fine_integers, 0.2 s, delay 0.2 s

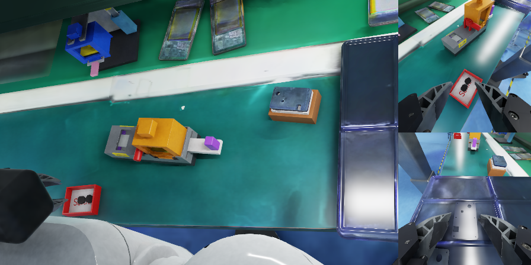R 264 -304 40, 2 70 -71, 100 2 5, 60. L 173 411 80, 38 -45 -81, -77 -64 0, 45. Camera 19 -339 817, 32 48 -82, 17 -88 -45
26436,-30410,3985,-17443,-18130,-7603,6044,17336,41056,7985,25019,-11701,8184,4531

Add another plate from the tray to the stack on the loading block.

26454,-30406,3974,-17357,-18182,-7609,0,17338,41059,7983,25015,-11704,8188,4632
